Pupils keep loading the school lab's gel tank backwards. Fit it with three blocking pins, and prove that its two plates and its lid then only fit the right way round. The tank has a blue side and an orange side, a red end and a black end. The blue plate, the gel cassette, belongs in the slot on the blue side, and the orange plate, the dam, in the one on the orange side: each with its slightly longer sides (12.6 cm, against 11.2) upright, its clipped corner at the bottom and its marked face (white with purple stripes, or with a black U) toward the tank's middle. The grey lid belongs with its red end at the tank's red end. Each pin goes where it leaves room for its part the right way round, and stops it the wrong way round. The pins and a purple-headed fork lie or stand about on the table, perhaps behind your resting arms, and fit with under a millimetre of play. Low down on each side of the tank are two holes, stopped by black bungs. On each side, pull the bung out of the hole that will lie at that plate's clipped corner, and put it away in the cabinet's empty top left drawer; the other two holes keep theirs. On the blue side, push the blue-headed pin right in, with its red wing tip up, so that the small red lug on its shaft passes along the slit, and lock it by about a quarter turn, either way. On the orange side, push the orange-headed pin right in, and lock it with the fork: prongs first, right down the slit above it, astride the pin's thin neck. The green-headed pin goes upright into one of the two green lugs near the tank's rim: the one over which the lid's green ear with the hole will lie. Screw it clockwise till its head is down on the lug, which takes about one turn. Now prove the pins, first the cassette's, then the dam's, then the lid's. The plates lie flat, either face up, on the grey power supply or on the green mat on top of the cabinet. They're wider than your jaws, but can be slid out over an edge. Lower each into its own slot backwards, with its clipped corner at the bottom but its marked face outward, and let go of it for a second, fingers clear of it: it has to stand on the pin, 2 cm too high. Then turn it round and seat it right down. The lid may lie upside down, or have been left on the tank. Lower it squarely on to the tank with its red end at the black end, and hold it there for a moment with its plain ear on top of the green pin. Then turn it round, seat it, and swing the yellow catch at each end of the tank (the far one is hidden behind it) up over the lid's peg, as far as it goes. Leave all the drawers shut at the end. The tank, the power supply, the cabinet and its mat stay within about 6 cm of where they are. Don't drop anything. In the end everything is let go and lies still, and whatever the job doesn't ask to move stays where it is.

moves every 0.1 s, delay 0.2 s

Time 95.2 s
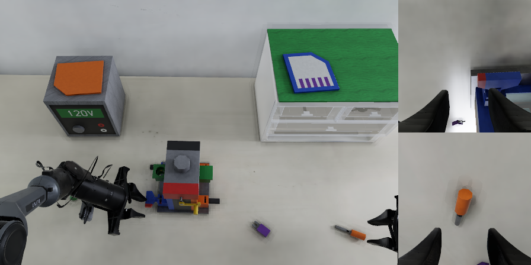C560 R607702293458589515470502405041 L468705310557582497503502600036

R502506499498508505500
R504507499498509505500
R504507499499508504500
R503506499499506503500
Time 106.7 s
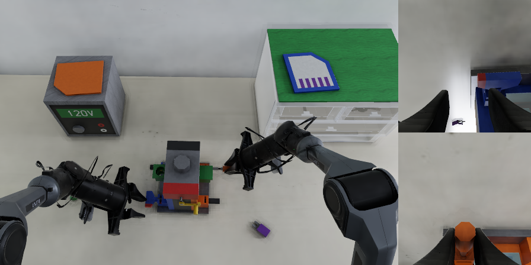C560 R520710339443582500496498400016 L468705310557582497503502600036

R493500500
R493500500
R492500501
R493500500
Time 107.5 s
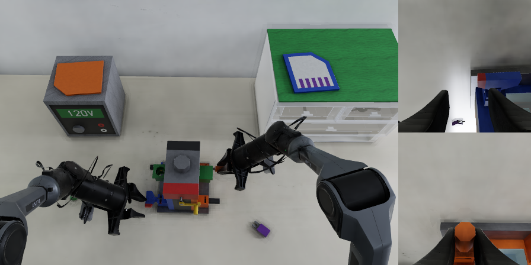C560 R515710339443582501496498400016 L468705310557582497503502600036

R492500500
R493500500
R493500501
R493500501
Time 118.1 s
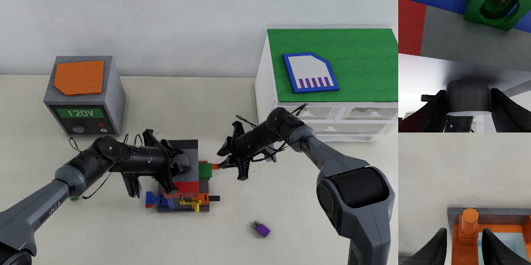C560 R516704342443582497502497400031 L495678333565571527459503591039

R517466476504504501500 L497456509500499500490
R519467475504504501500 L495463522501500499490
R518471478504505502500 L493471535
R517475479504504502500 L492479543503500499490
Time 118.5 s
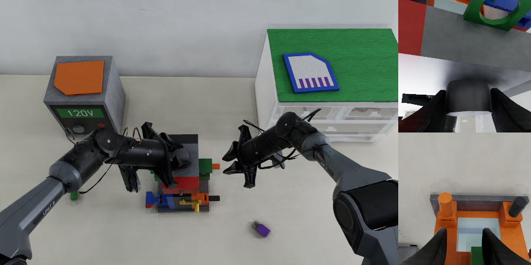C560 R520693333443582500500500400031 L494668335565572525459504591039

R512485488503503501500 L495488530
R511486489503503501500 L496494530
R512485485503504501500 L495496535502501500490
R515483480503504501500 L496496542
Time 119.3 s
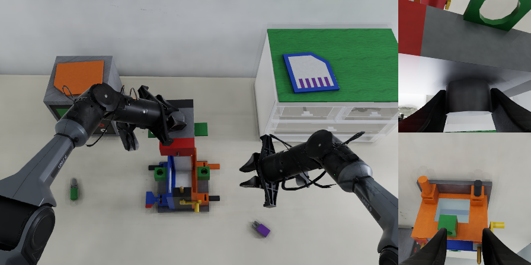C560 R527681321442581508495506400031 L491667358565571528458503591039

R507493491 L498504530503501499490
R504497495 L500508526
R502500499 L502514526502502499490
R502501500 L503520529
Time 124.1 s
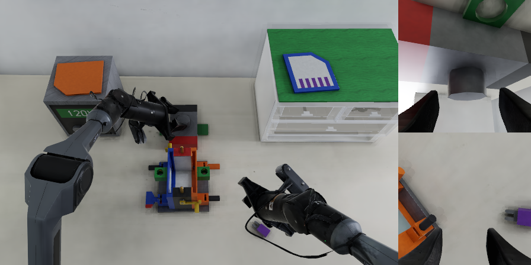C560 R534695309477591535572540443039 L490701379565571526461503592055

R502509496515479492500
R502508496514478493505
R502508496514478493505
R502507495513477494500
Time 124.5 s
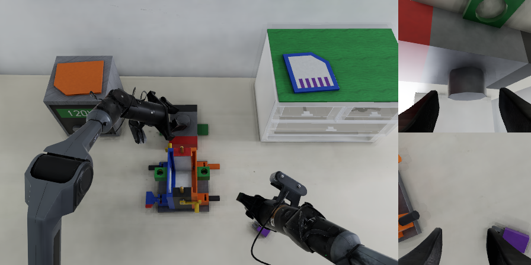C560 R537698308479588542585538463040 L490701379565571526461503592055

R502506494512477494500
R502505493511476494500
R503504493510476494500
R503504492510475494500
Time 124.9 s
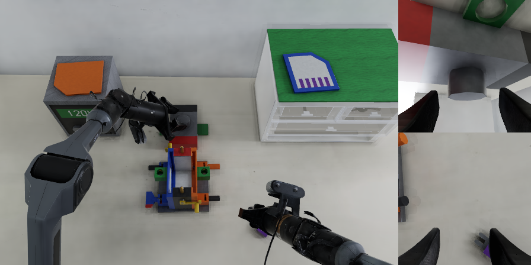C560 R539701307475585547594532492044 L490701379565571526461503592055

R503503492510474494500
R503502491509474494500
R503501490509474494500
R503501488508474494500
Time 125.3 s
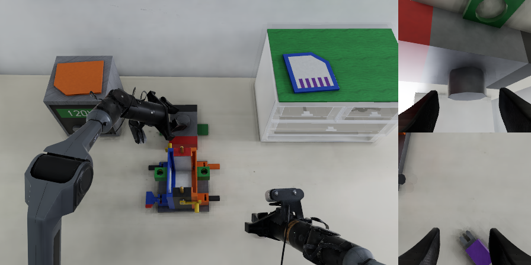C560 R541703306470582548595523519044 L490701379565571526461503592055

R503501487507475494500
R502501487507474493500
R502501487506474493500
R502501486506473493500
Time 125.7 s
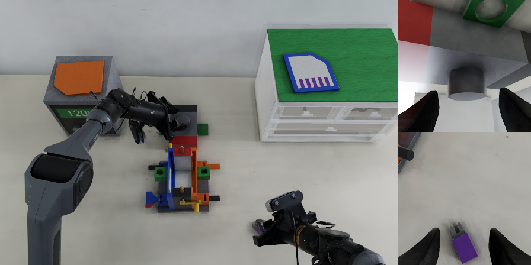C560 R543703304465581547590515541044 L490701379565571526461503592055

R502502486505475494500
R500502488504481496500
R498505490503485498500
R497507491502487498500
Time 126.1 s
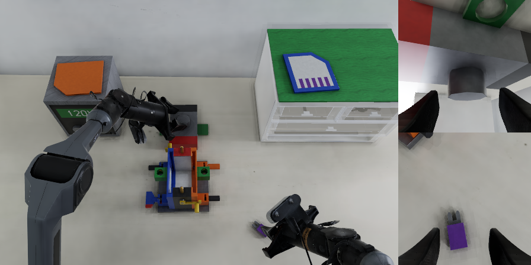C560 R545703302460582542576503565044 L490701379565571526461503592055

R497509492501487498500
R497509492500489499500
R496507493500493500500
R496504494499496501500
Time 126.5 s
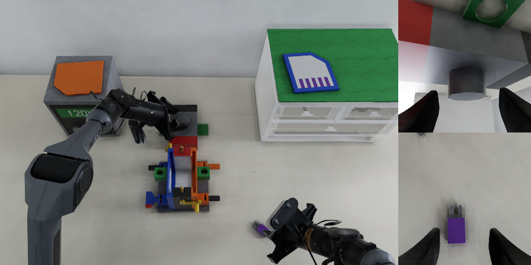C560 R545705301458582539567498574044 L490701379565571526461503592055

R496503494499498502500
R496502493498498502500
R496502493498498502500
R496502493498499502500
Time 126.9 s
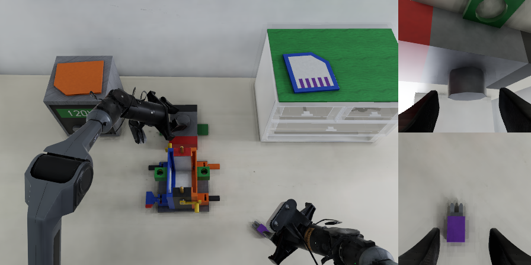C560 R545705301458582539565497576044 L490701379565571526461503592055

R497502495
R498502496
R498500499
R499500500
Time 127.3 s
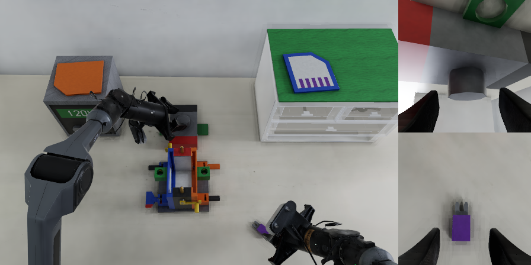C560 R545706299457582538565499576044 L490701379565571526461503592055

hold
hold
R498506500
R496512500
R496515501
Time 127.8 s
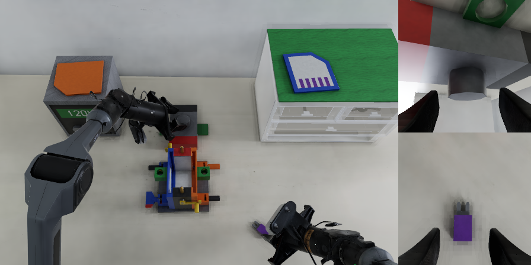C560 R544706299456582537565500576044 L490701379565571526461503592055

R496514503
R496511503
R496508503
R495507503
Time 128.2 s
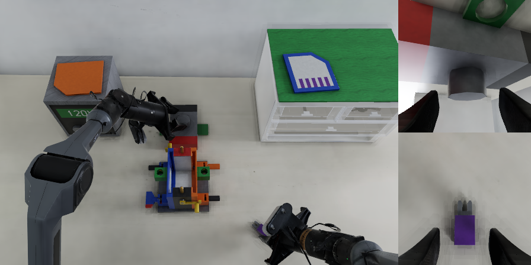C560 R543711300457582537565500576044 L490701379565571526461503592055

R495507503
R495506504
R495506504
R496503504
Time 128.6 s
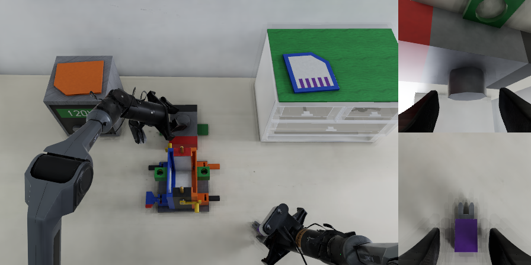C560 R542714300457583537565500576044 L490701379565571526461503592055

R497500504
R497498504
R498498503
R498498503
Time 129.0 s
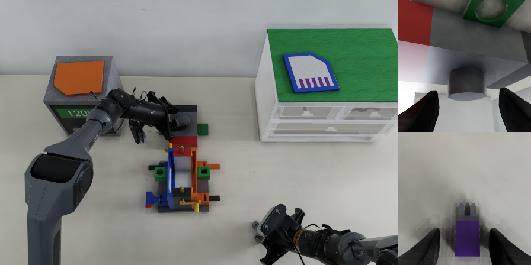C560 R542715300457583536565501576044 L490701379565571526461503592055

R498498504
R498498503
R499499502
R499500501501500501460
R500500500501500500460
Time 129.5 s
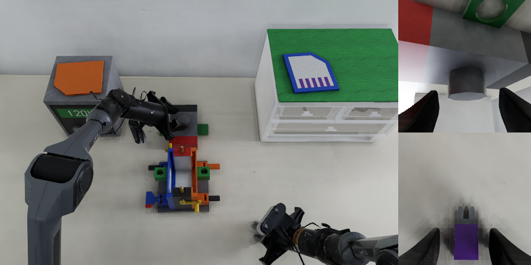C560 R541715301457582537565500576044 L490701379565571526461503592055

R500500500500500500472
R501500499500500500481
R501500499499500500481
R501501499500500500481
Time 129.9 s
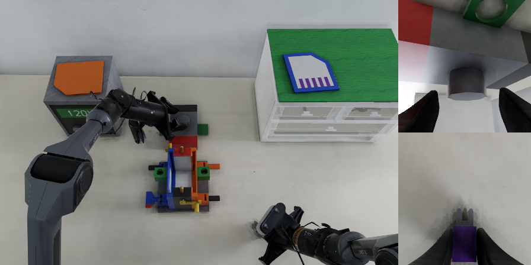C560 R541715301456582538565500576020 L490701379565571526461503592055

hold
hold
hold
hold
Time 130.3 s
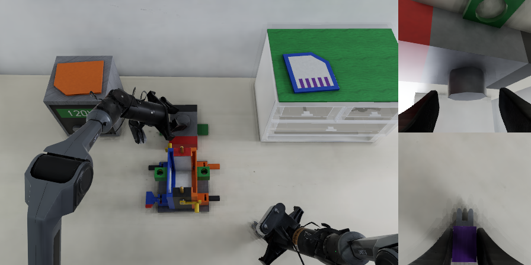C560 R541715301456581538564499576020 L490701379565571526461503592055

R500490498
R500480499
R500475500498503500490
R500475503498504499490
R498480509497512501490
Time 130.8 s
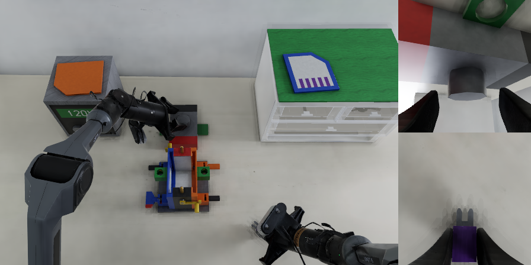C560 R540710300455581537565501576020 L490701379565571526461503592055

R495485514496518502490
R493490518495523504490
R492493520495525505490
R491494520495526505490
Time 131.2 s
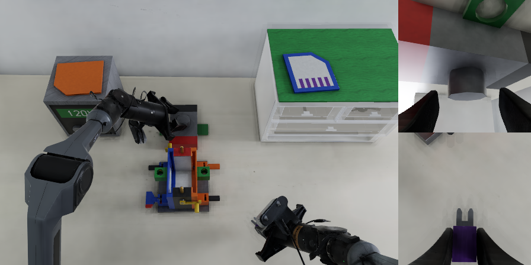C560 R539706302458582538573506568020 L490701379565571526461503592055

R491496519494525505490
R491497518493525504490
R491497517492525505490
R490497516491525505490
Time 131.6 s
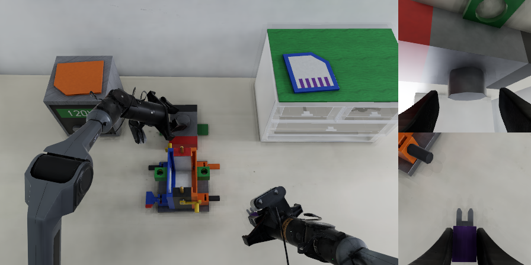C560 R535704308465583544589515543020 L490701379565571526461503592055

R490496515491525505490
R489495515490525505490
R489494514489524505490
R490493514488523506490
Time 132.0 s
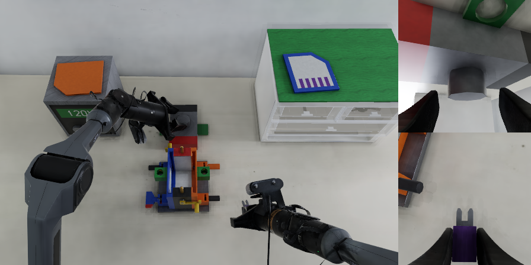C560 R532704312471584545595523520020 L490701379565571526461503592055

R489493512487521506490
R489493511486520507490
R490492512486520507490
R490491512486518508490
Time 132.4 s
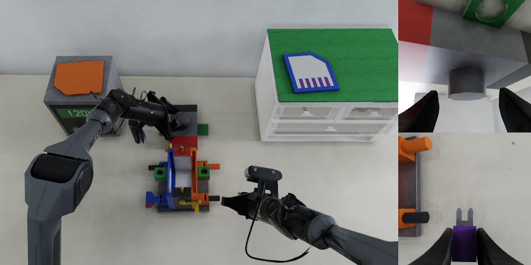C560 R528702317476588541594532487020 L490701379565571526461503592055

R491491512485518509490
R492491512484517510490
R492491512484517510490
R492490512484516511490
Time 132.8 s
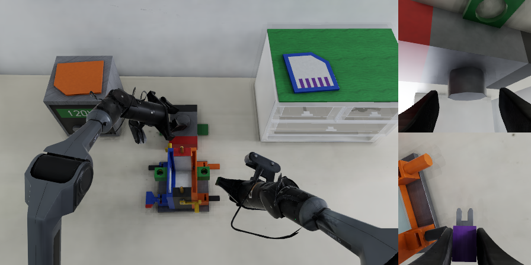C560 R524700321474591532585537463020 L490701379565571526461503592055

R492490512484516511490
R492490512484515512490
R492490513484515513490
R492490513483514514490
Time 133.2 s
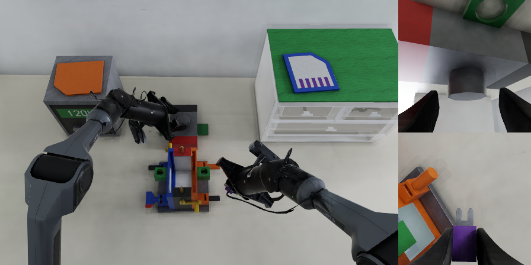C560 R522698324469592523573539444020 L490701379565571526461503592055

R492490513483514514490
R492490513484513514490
R491489513484513514490
R491489513483513515490
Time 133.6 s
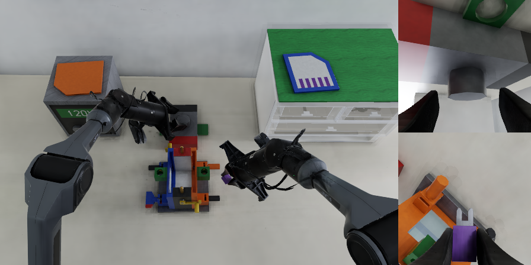C560 R519696329458590514556538426020 L490701379565571526461503592055

R491489514483513516490
R491490512483513516490
R490490512483513516490
R488490512483512516490
